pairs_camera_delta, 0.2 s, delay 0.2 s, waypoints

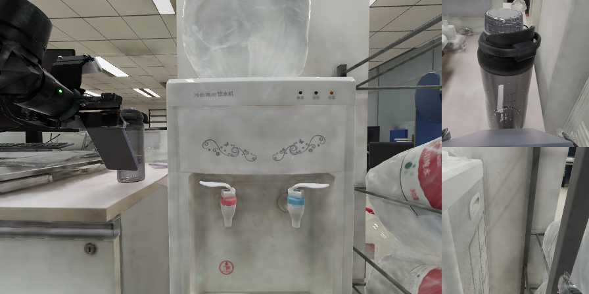R 289 -55 167, 3 2 100, 100 -2 -3, 88. L -251 -47 377, 6 24 97, 100 -2 -6, 78. Camera 108, -1 -100 -3

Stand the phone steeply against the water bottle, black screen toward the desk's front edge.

R: position x=+0 y=+0 z=+0 | L: position x=+0 y=+5 z=+4 rotation rx=-13.6 ry=+1.7 rz=-0.9 grip=-5
